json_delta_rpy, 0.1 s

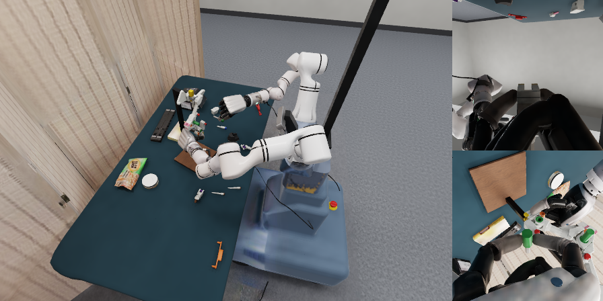R 363 -41 259, 66 30 -69, 28 76 59, 12, tips 14 97 113, 5 113 148, -8 77 94, -25 82 78, -43 76 77. L 461 -4 184, -38 -91 -14, 92 -39 2, 23, tips 18 95 115, 44 117 141, 34 76 79, 51 74 70, 61 81 51. Camera 133 785 1053, 15 -63 -76, -97 -24 0

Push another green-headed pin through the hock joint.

{"right": {"position": {"x": -0.4, "y": 17.4, "z": -4.5}, "rotation": {"roll": -0.3, "pitch": 0.0, "yaw": 0.2}, "grip": 0.00}, "left": {"grip": 0.00}}
